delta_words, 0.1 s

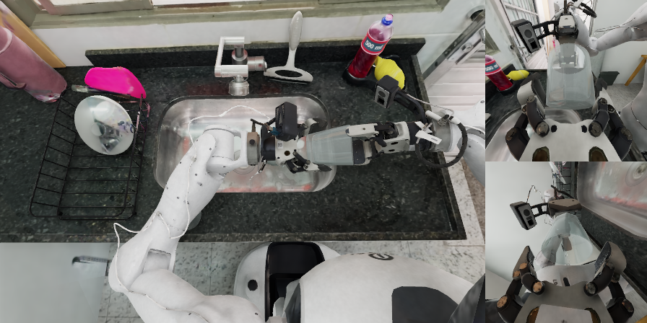R 197 509 210, -95 33 2, 33 95 -1, 120. L 162 524 209, 100 -8 -3, -3 0 -100, 89. Camera 924, -4 95 32, 100 4 0

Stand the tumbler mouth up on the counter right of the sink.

R left 15 down 5 near 1 tipaway 0 close 3 L right 0 close 41
